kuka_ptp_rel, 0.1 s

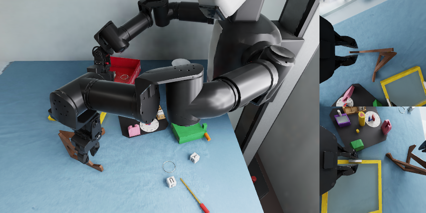R joints -93 -20 105 -64 -48 38 50, 581 -55 39, 5 34 -94, 99 -15 0, 23. L joints 75 142 69 -66 96 68 -7, 573 286 75, 19 -10 -98, -49 -87 0, 24. Camera 315 703 724, -1 -73 -68, -100 1 0

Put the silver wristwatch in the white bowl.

R: PTP_REL {A1 -1.45, A2 -0.66, A3 -0.23, A4 -1.50, A5 -0.55, A6 1.44, A7 0.67}
R: GRIP(24.1)
L: GRIP(24.5)
